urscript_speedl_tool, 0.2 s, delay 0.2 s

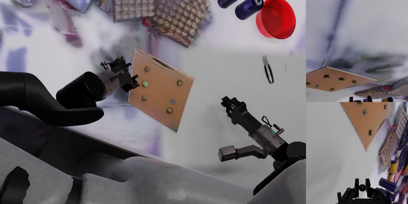R 528 802 104, -38 62 68, -33 -78 53, 13. L 212 791 176, 58 73 36, -53 0 85, 31. Camera 867, 33 94 11, 94 -33 0

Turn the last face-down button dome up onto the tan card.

speedl(in_tool([0.074, 0.041, 0.057, 0.18, 0.02, -0.66]), a=5) # right
rq_move(232) # right
speedl(in_tool([0.013, 0.028, -0.017, 0.00, 0.00, 0.00]), a=5) # left
rq_move(140) # left
